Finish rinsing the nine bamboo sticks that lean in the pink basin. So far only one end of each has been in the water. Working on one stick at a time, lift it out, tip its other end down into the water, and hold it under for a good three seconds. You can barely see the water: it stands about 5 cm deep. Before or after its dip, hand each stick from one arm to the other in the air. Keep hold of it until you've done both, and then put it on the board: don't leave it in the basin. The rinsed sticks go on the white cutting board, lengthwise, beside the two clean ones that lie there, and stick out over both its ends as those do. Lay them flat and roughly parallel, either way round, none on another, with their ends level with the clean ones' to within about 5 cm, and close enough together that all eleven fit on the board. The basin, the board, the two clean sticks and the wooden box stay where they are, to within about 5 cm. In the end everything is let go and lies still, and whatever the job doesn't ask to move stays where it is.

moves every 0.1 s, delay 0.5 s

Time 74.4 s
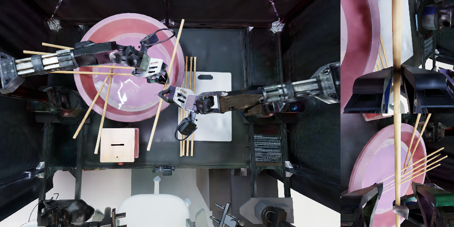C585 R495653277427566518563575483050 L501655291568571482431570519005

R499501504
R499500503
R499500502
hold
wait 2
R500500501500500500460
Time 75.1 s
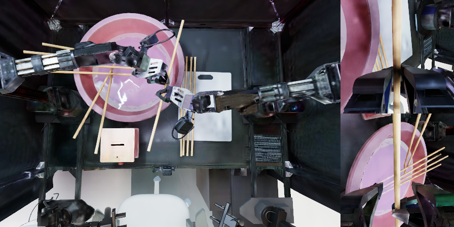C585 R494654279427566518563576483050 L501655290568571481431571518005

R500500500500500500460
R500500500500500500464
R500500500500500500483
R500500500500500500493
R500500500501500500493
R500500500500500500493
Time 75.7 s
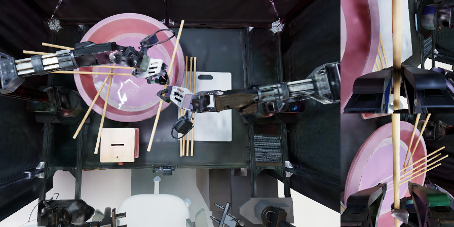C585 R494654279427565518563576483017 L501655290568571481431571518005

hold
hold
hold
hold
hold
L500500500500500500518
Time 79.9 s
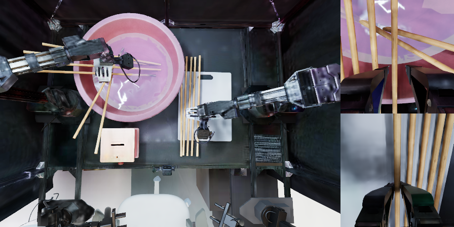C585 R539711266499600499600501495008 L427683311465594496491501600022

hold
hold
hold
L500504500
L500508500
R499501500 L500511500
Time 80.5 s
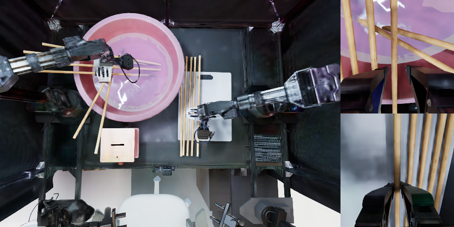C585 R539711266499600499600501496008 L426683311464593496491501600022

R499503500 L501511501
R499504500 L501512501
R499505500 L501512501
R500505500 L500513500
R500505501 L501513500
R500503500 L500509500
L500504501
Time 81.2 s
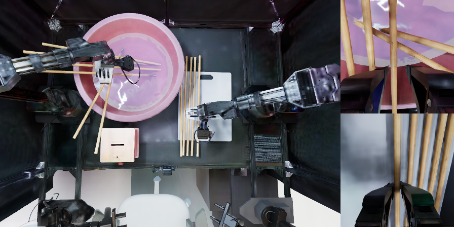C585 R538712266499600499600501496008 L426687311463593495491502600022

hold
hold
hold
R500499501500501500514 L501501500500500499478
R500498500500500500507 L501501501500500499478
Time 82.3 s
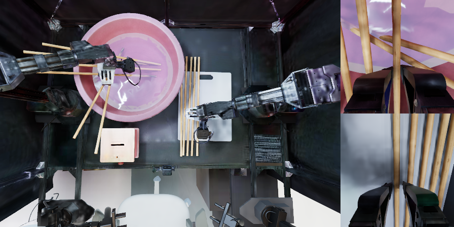C585 R538713266499600499600501496016 L426692311463593496492501600005

R475452503503510514500 L518466504501498493496
R468451504505514518500 L527454506502498490496
R465452503506515520500 L537446507501497486496
R463452503507515520500 L544443507500498484496
R463449503508515521500 L555451506498500481496
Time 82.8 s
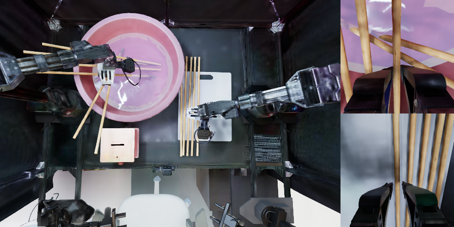C585 R538706266497600500600503492015 L427690311463593495491502600005

R463446503508515521500 L562462505495502480496
R463441503509514521500 L569478505493503479496
R464437503510514520500 L572488504491504479496
R464433503511514520500 L574491506492502477496
R464431504511515520500 L574490508493500475496
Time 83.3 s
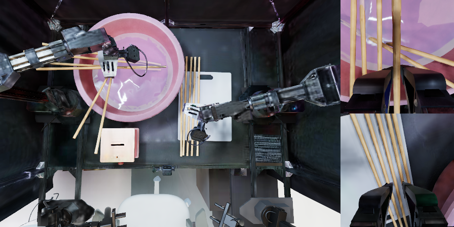C585 R525688268474596512591529470015 L442671313480598494488504599005

R465432505511516519500 L574488509495497473496
R467432507511516519500 L575486510496495473496
R472440507509514517500 L566496507497496473496
R477449508506512515500 L557507504499498474496
R486467506503508510500 L540521501500500479496
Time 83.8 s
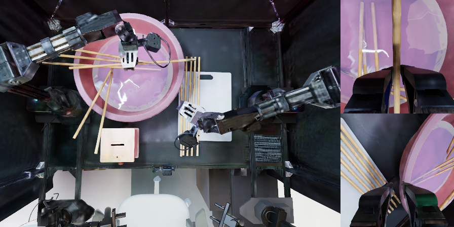C585 R511664269454582533571556458015 L472667314509598482496518598005

R493480504501504506500 L525531497500502484496
R496488501500502504500 L513529495500503489496
R497490501500501504500 L506522495500502492496
R497490501500501504500 L504510497500501494496
R497491500500501503500 L503501499501500496496
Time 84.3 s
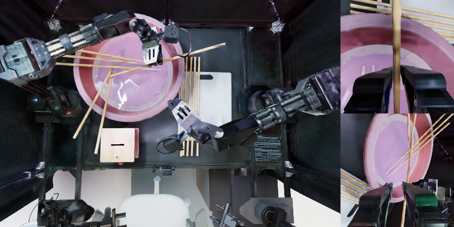C585 R501644271448568551550573454015 L498671316543588479499523597005

R498492500 L502496500
R499496500 L502494500
L502492500
L502492500
L502492500
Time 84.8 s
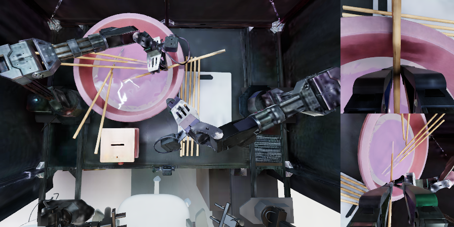C585 R500642272447567552548574454015 L500682314550584478504523597005

L502493500
L502494500
L501495500
L500496500
L500497500
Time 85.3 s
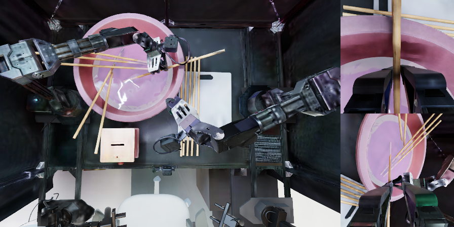C585 R500641272446566552547575453015 L500682314550584478504523597005

hold
hold
hold
hold
hold
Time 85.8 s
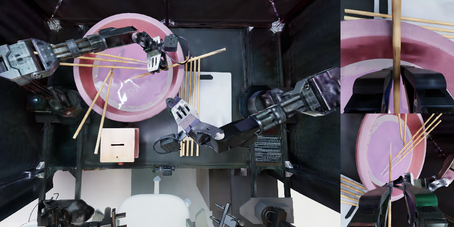C585 R500641272446566552547575453015 L501681314552583479504522597005

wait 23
R500500500500500501535 L503495498496498502496
R500500501500500500535 L505491496492495505496
R501500501500500500522 L508480489486491507496
R501500500500500500505 L510475483482489508496
L508466473480488508496
L506461467479488508496
L502465467480487508496
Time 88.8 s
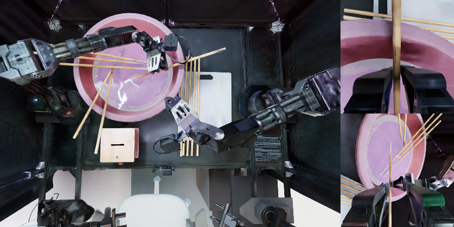C585 R499640271446566552547575453045 L501678313551583476502527596005

L500470468481487508496
R495508507 L498474472482486507496
R489515513 L496477473482486506496
R483523519 L496482477484487505496
R480528524 L495489480485488505496
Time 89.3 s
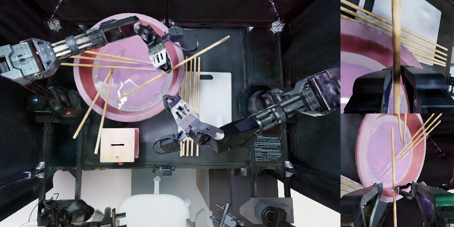C585 R499640271446566552547575453050 L503665303546580462477553582005

R479529523 L496494484488491504496
R481527521 L497496488491493503496
R485521518 L498499493495496502496
R488518514 L499500496
R493511509 L499501498
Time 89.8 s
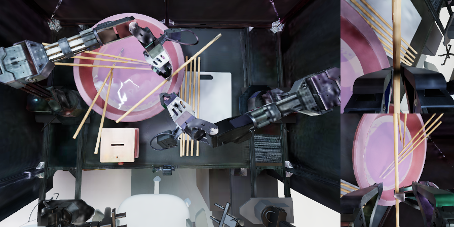C585 R496645275445566552546575454050 L502656293548574453457567560005

R496507505 L499502498
R498505503 L500502498
R499504503 L500501498
R499503503 L500501498
R499503503
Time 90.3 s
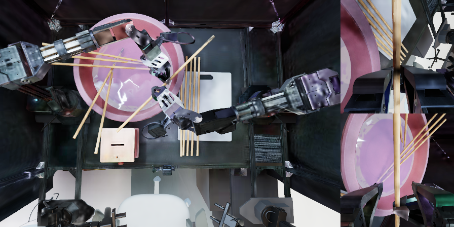C585 R489653282445566552546575453050 L501654290550571450450571550005

R499503502
R500501502
hold
hold
hold
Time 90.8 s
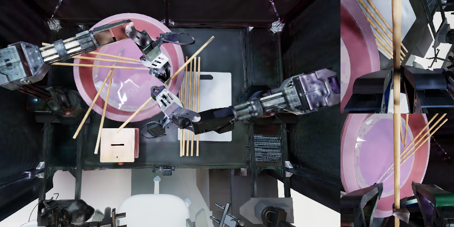C585 R489654282446566552547575454050 L501654289550570449450571550005

R500500499500500500460
R500500499500500500460
R500500500500500500464
R500500500500500500483
R500500500500500500493
R500500500500500500493
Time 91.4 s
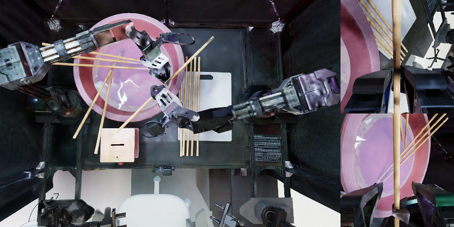C585 R488654283446566552547575453043 L501655289550570449450571550005

R500500500500500500493
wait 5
L500500500500500500526
L500500500500500500526
L500500500500500500519
hold
hold
hold
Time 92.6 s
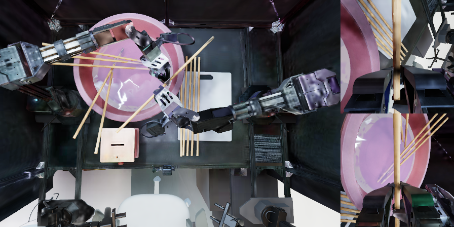C585 R488654283446566552547575453007 L501655289550570449450571550008

hold
L491491508501501501500
L481483516501502501500
R510510497499497496493 L461482525505508505500
R519520494497493491493 L446484533509513508500
R535532485493488486493 L440497529512517511500
R547538479490484484493 L440507523514520512500
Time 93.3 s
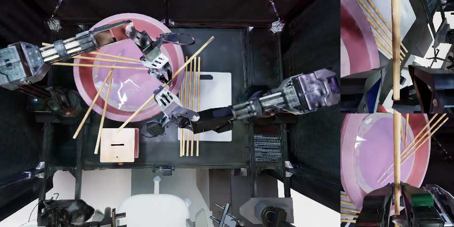C585 R488654283446566552547575453007 L500654289549571449450571550029

R555543475488483482493 L441515520515520513500
R556544474488482481493 L439520520515520514500
R556545475488483481493 L435525524515518517500
R555545477488483481493 L433527527515516518500
R553544482488483480493 L433529529515515519500
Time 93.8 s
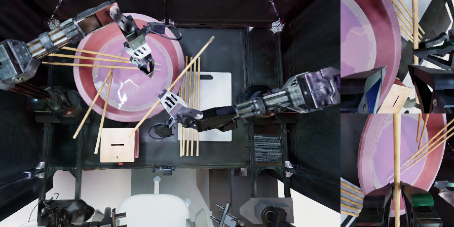C585 R496664280450575544561566456007 L481651297531580449453560565029

R552543485489483480493 L434530530515515520500
R551543487489483480493 L441533530515516519500
R549544489489483479493 L447535529515517517500
R542544491491486482493 L459539524514516514500
R536546493494489484493 L468540520512515511500
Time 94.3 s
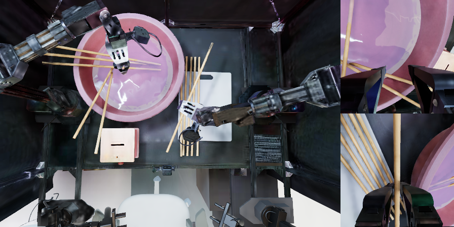C585 R520684270467592519587538469007 L455660305499594465467533588029

R524538494496493489493 L481536512508510508500
R514529496497496494493 L489530507504506505500
R508517498498499496493 L494518504502503504500
R505509498 L496510502500502503500
R504505499 L497507501500501503500
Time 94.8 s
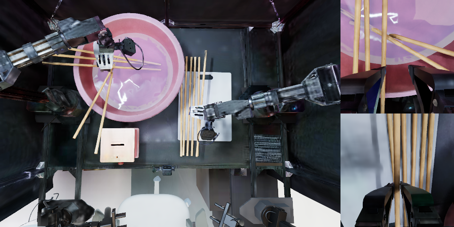C585 R540702266492600502599509491007 L432674316472595489485507599029

R504504498 L497506501499501503500
R504503499 L497505501499501503500
R504503499 L497505501500500503500
R503502499 L497504501500500503500
R503501499 L498503500
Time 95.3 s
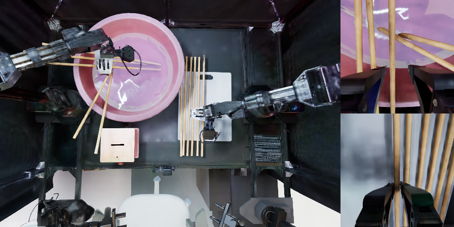C585 R544710266498600499600502495007 L429682318469595497492501600029

R502501500
hold
hold
hold
hold
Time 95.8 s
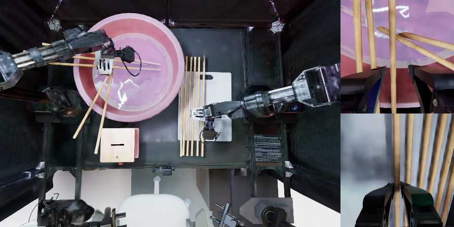C585 R544711265499600499600501495007 L429683319467594497493501600029

R499500500 L500504500
R498500500 L500508500
R498502499 L501510500
R497502500 L501511500
R497503499 L501511500
R497504500 L501512501
R497504500 L501513501
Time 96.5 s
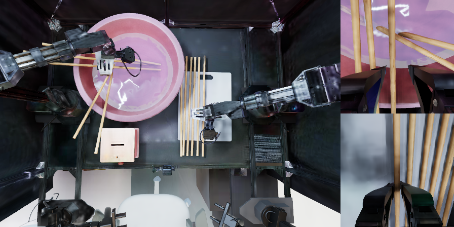C585 R545711265500600499600500496007 L428685318466594497493501600029

R498504500 L501513501
R499503499 L500509501
L500504500
hold
hold
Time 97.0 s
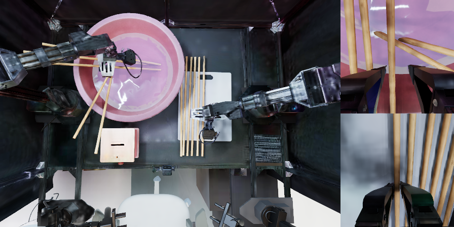C585 R544713265500600499600500496007 L428689318465594497493501600029

hold
R500499500500500501514 L501500501500500499470
R500498500500500501507 L501500501500500499470
R500495500 L500500500500500500484
R499492500
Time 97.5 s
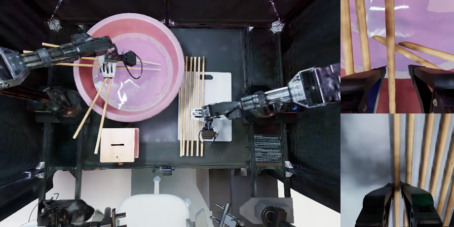C585 R544713265500600499600500496007 L428692318465594497493501600029

R498486500
R496481500501501502500
R487466502501504507500 L502489499499500498496
R479454505502507510500 L504479498499500496496
R468447507504512516500 L514460497499499491496
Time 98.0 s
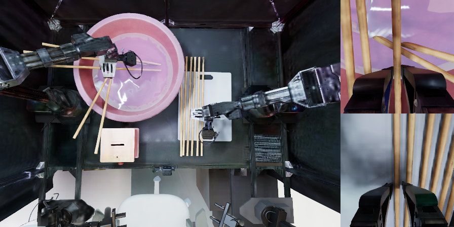C585 R544713265500600499600500496014 L428692318466594497493501600005

R460446511506517520500 L522447498499499487496
R456446510507518522500 L537441496498497483496
R455444506508517523500 L549441495496496479496
R454439501509516523500 L563451493495495477496
R454434498509516524500 L571460493494494475496
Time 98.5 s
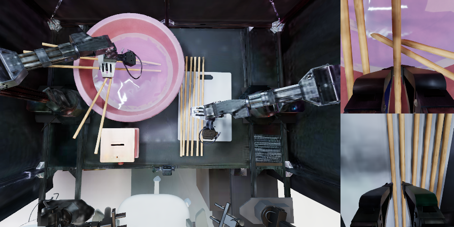C585 R541702267494600501599506489014 L429689317467594495493503600005

R454429495510516524500 L577472494494496476496
R455426494510516523500 L580479495494498476496
R456425497512516522500 L582488497496502478496
R457425501513517521500 L583494500498504479496
R463435505512515518500 L577509499499506478496
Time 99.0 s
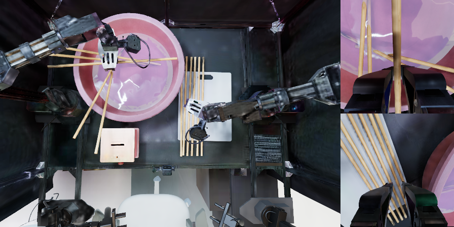C585 R524681271467593518585537463014 L447668315493599488488511599005

R469444507511513514500 L570522499499507476496
R481463505507508509500 L551533498499505477496
R491478501503504506500 L533541497498503480496
R496487499501501504500 L517536497498501484496
R498490497500500504500 L509527498498499488496
